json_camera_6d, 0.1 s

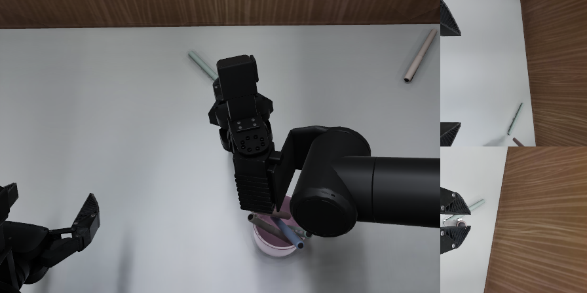R 25 -109 801, -12 -57 81, 98 -20 1, 17. L -233 60 706, 12 -52 85, 99 13 -6, 108. Camera 872, -4 -37 -93
{"right": {"position": [0.025, -0.109, 0.801], "rotation": [-0.156, -0.795, -0.586, 0.980, -0.197, 0.006], "gripper": 0.017}, "left": {"position": [-0.233, 0.060, 0.706], "rotation": [0.074, -0.846, -0.527, 0.990, 0.127, -0.065], "gripper": 0.108}}

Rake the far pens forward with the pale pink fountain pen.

{"right": {"position": [0.032, -0.089, 0.750], "rotation": [-0.139, -0.850, -0.507, 0.990, -0.136, -0.043], "gripper": 0.000}, "left": {"position": [-0.233, 0.060, 0.706], "rotation": [0.074, -0.846, -0.527, 0.990, 0.127, -0.065], "gripper": 0.108}}
